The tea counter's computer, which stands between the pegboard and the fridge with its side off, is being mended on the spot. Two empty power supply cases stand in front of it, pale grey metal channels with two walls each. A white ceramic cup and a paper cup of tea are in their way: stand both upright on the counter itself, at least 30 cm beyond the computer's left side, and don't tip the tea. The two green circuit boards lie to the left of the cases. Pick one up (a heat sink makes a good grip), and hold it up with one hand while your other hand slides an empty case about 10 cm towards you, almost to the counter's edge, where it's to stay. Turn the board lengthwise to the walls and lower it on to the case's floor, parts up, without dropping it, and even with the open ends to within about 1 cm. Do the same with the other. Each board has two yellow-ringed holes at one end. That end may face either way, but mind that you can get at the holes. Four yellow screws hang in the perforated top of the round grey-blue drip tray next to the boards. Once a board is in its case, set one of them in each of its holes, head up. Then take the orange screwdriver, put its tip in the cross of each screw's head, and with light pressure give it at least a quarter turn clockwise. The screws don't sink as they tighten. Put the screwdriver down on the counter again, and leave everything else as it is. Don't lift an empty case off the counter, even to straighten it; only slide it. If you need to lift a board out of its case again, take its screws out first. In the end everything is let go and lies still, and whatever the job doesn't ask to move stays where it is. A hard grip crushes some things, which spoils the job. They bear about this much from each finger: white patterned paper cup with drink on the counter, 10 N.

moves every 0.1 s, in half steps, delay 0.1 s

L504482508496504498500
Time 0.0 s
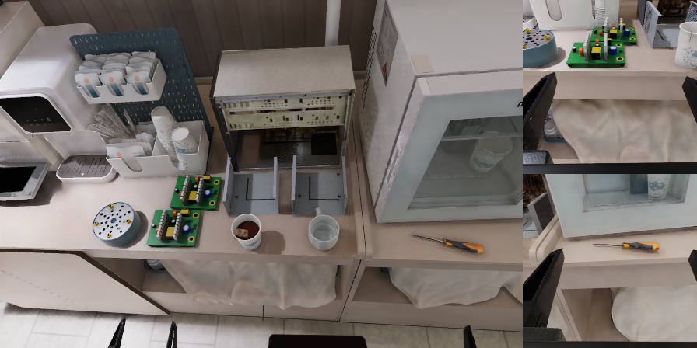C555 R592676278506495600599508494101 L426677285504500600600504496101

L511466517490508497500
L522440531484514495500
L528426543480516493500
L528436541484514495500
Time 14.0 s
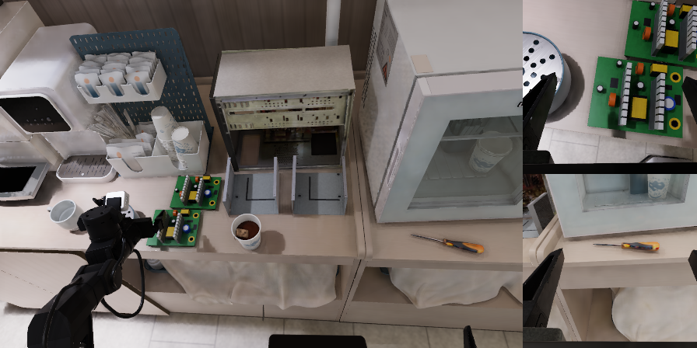C555 R592676278506495600599508494101 L414679349498557582600500502100

L649500475498538500500
L649498475500538500500
L647498475500538500500
L645498473498538500500
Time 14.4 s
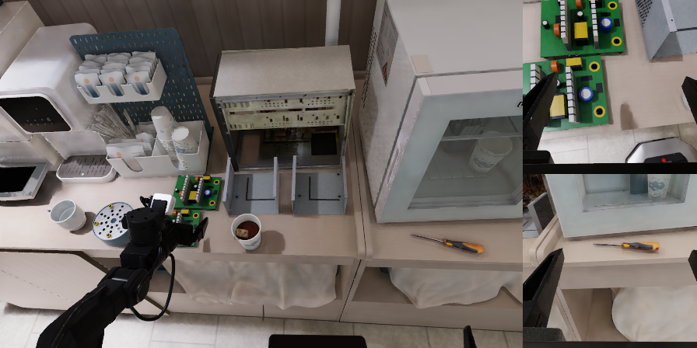C555 R592676278506495600599508494101 L446678344522557579596500473100

L625498478498532500500
L609496485500528500500
L587502488498522500500
L576502488498518500500
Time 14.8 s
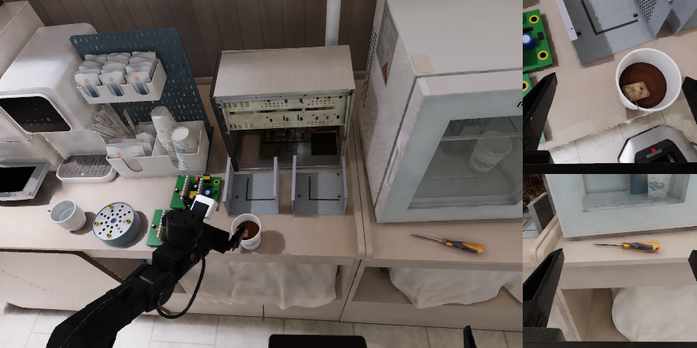C555 R592676278506495600599508494101 L468677340537557573589500455100

L542502494498510500500
L516502497
L500504500
L500504500
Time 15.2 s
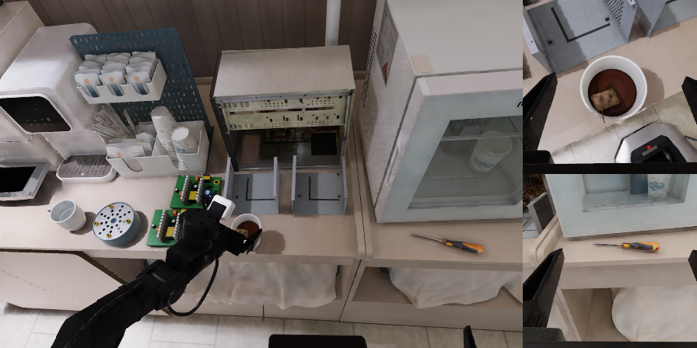C555 R592676278506495600599508494101 L473677339541557571587500451100

hold
hold
L498504502
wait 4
L502514502
L502530506
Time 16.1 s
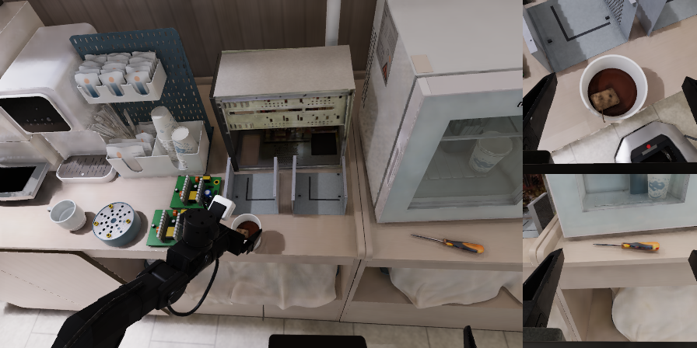C555 R592676278506495600599508494101 L474677340541557572587500451100

L500556510
L500572510
L502574510498498502495
L502568510498498502495
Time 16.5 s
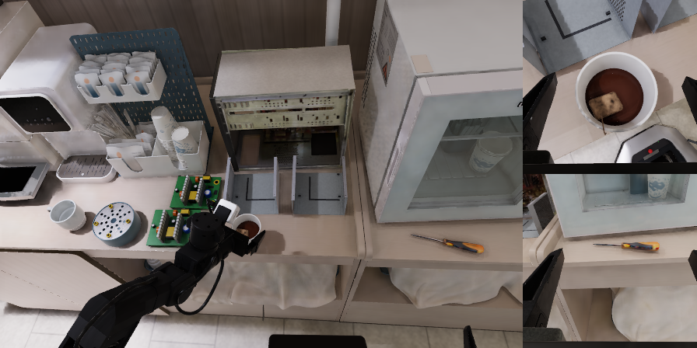C555 R592676278506495600599508494101 L475686342541556572587500451099

L500554504498500502495
L498542500498500502495
L498520498500500500495
L500508498500500500495
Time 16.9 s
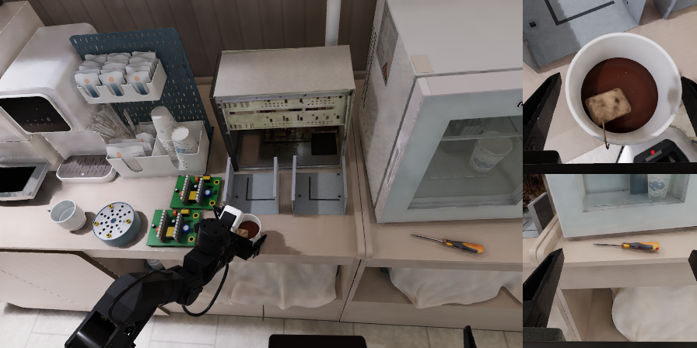C555 R592676278506495600599508494101 L475696343540557572587500451091

L500502498500500500495
L500500498500500500495
L498502498500500500495
L498502500500500500495
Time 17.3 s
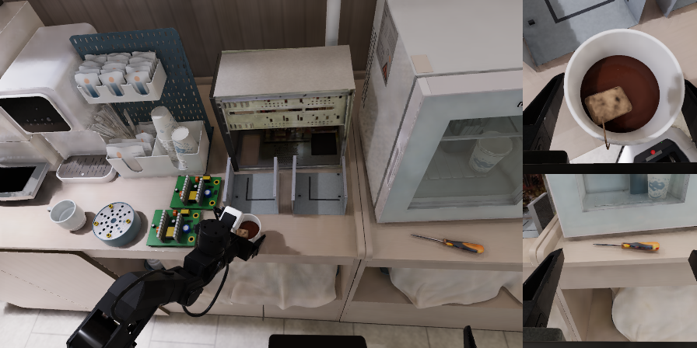C555 R592676278506495600599508494101 L475696343540557572587500451085

L498500498500500500495
L500500498500500500495
L500500500500500500495
L500500500500500500495
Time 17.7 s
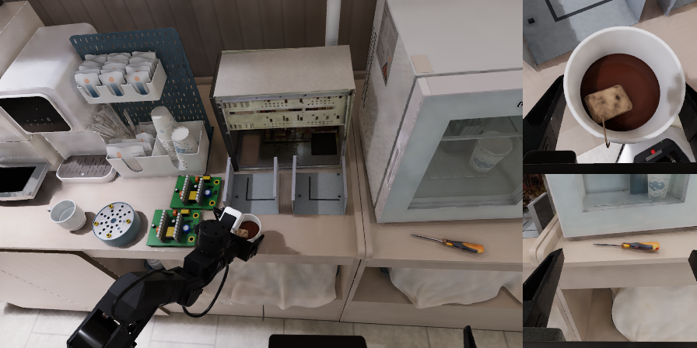C555 R592676278506495600599508494101 L475696343540557572587500451078

L500498500500500500495
L500498500500500500495
L500500500500500500495
L500500500500500500495
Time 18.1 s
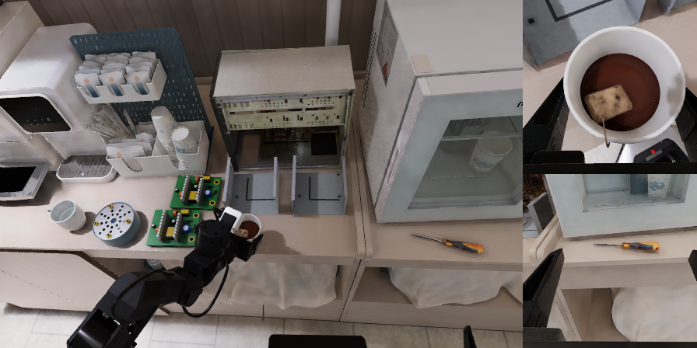C555 R592676278506495600599508494101 L475696343540557572587500451071

L500500500500500500495
L500500500500500500495
hold
hold
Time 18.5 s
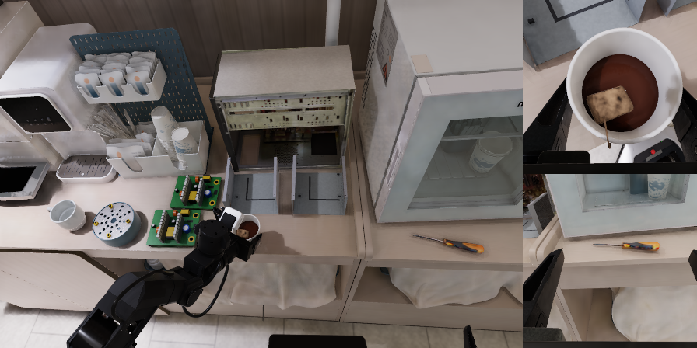C555 R592676278506495600599508494101 L475696343540557572587500451067

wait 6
L500478500
L498458502
L477422511502492500500
L457388524508486498500
